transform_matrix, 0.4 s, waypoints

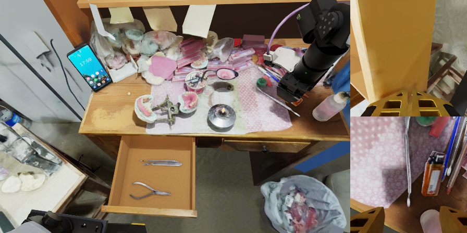R 421 -254 254, 19 -7 -98, 76 -63 19, 47. L 31 124 116, 64 5 -76, -76 -4 -64, 0. Camera 56 -1 707, 48 11 -87, 12 -99 -6
right matrix: 0.627 0.756 0.186 0.421 0.776 -0.626 -0.072 -0.254 0.061 0.190 -0.980 0.254; gripper: 0.047
left matrix: 0.064 -0.763 0.643 0.031 -0.998 -0.044 0.046 0.124 -0.007 -0.645 -0.764 0.116; gripper: 0.000

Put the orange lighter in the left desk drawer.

right matrix: 0.726 0.678 0.114 0.457 0.687 -0.721 -0.088 -0.312 0.023 0.142 -0.990 0.209; gripper: 0.048
left matrix: 0.064 -0.764 0.643 0.031 -0.998 -0.045 0.046 0.125 -0.006 -0.644 -0.765 0.116
